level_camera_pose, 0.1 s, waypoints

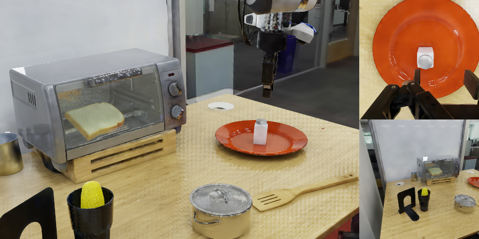R 238 358 1206, 0 100 0, -28 0 -96, 62. Camera 519, 0 34 94, 100 0 0
R560590552500600500472500404062

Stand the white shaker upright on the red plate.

R559590552500600501471501404062
